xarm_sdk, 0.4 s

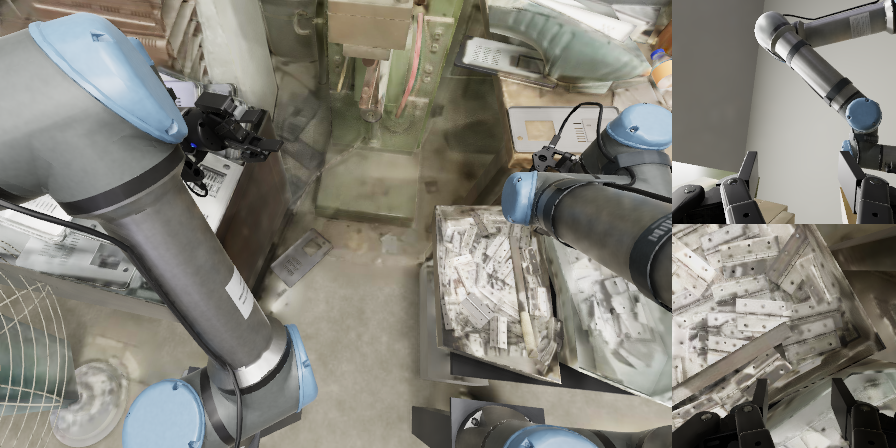R 447 -371 22, -1 0 -100, 88 -48 -1, 45. L 415 169 317, -29 -88 38, -12 -36 -93, 57. Camera 72 -2 761, 41 10 -91, 11 -99 -6
right.set_servo_cartesian([446.8, -370.5, 22.4, -179.5, 0.1, 61.3])
right.set_gripper_position(441)
left.set_servo_cartesian([415.3, 168.7, 317.1, -67.8, -0.2, 161.7])
left.set_gripper_position(549)

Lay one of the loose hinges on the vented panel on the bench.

right.set_servo_cartesian([343.9, -303.7, 9.4, -179.7, 0.0, 48.7])
right.set_gripper_position(439)
left.set_servo_cartesian([415.3, 168.7, 317.1, -67.9, -0.3, 161.8])
left.set_gripper_position(548)
